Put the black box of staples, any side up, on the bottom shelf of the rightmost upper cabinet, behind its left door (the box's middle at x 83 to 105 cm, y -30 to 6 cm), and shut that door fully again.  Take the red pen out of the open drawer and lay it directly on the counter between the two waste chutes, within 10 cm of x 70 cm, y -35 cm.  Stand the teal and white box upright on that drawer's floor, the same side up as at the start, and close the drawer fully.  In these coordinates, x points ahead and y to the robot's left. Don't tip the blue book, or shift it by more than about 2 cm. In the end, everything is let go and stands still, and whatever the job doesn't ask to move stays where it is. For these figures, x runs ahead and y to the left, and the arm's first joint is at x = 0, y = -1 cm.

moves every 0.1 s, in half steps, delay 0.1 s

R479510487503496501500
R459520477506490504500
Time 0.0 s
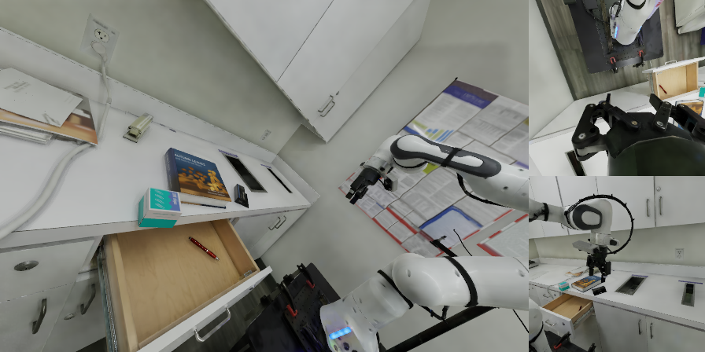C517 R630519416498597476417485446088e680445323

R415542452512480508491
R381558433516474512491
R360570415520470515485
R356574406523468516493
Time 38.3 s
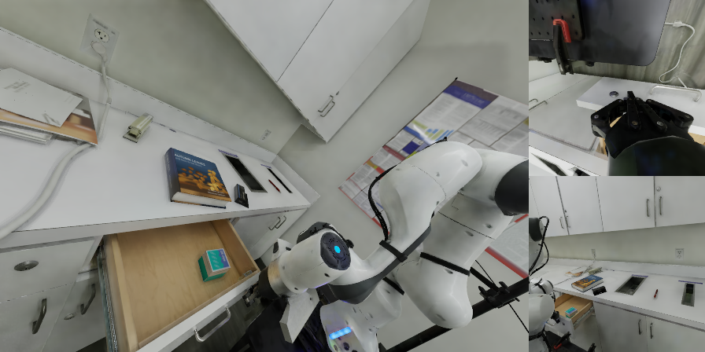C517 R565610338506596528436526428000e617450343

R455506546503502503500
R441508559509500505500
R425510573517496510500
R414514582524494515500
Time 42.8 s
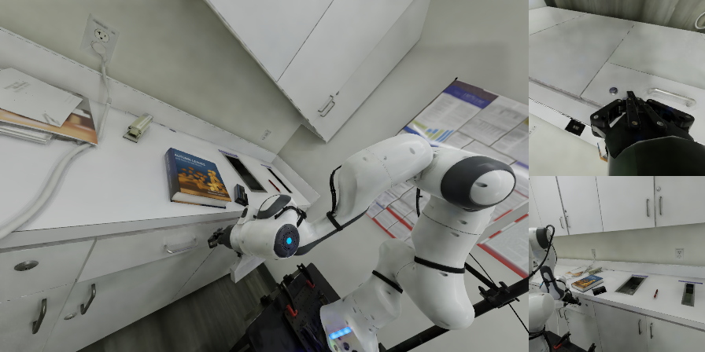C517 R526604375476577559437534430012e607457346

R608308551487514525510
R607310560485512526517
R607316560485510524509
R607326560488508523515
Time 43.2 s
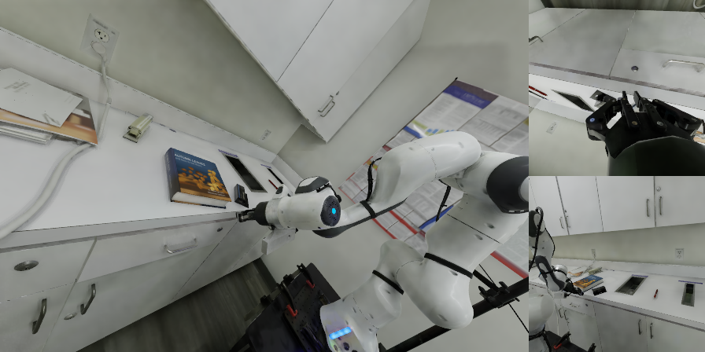C517 R533579386470576558429523433027e628445347

R607334558489506520507
R603342559491504519513
R597348562493504518507
R594352564495502518506
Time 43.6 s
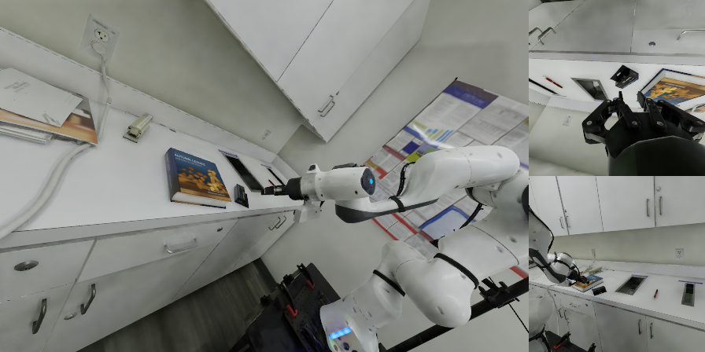C517 R544550402463573557425513435046e660440345

R589358563497502517500
R586364565498500516500
R580368567500500515500
R576372569499498513500
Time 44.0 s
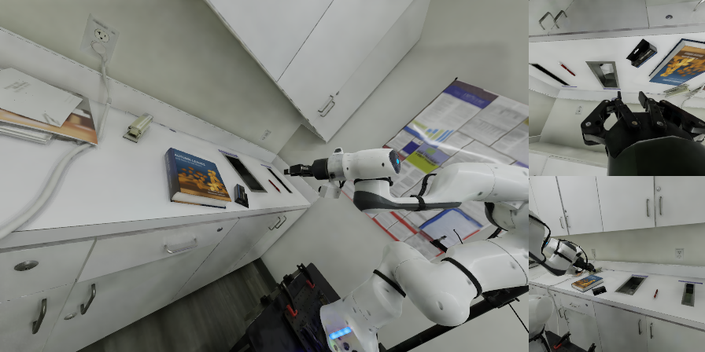C517 R554525418458569559423508437046e681443341

R571374571501498513500
R565374578503498512500
R561374584504500509500
R559378588504500509500
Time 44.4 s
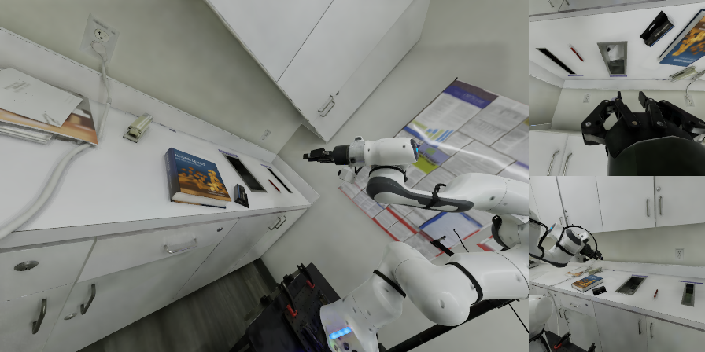C517 R564503433452563562423504436046e694448340

R555378589503500507500
R549380590503498507500
R544382590502498505500
R536382591501496506500
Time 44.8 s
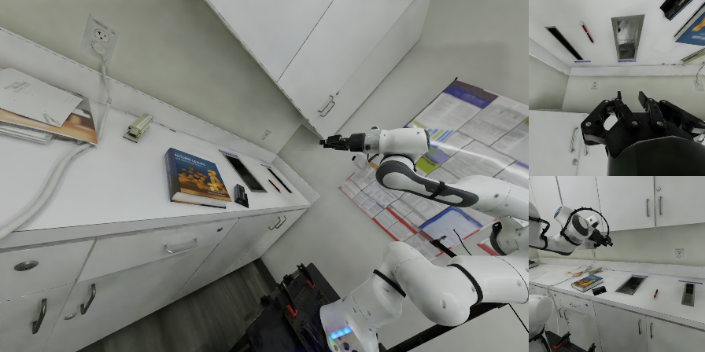C517 R574481451450556566422504437046e700452342

R532384593501496506500
R525384596501496508500
R522384600503496507500
R514386605503496507500
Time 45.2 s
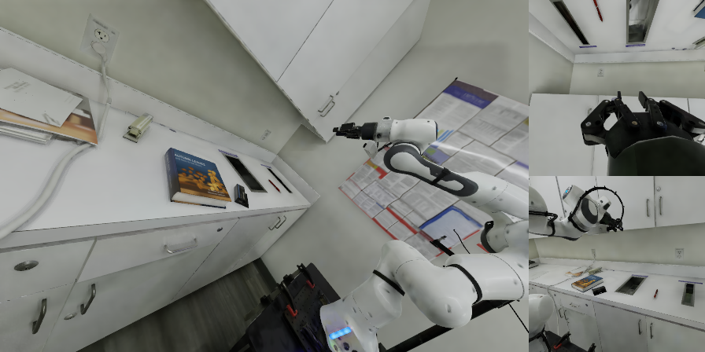C517 R582459468446549569422503437046e701453348

R506386611503496507500
R487396615503496507500
R475404616503498507500
R450426610502498505500
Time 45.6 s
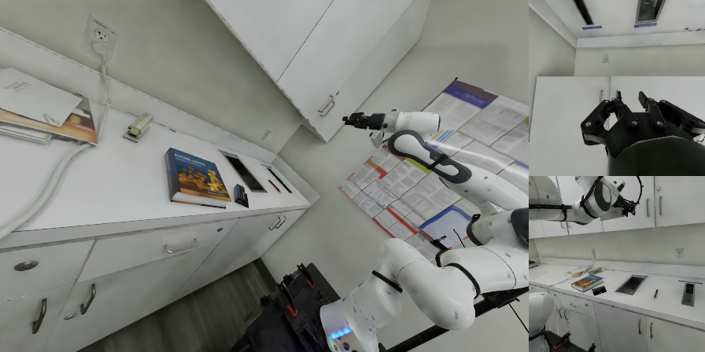C517 R587443484443542571422502437046e698452357

R433440606502498505500
R429458582502498505500
R433468562502498505500
R449482533
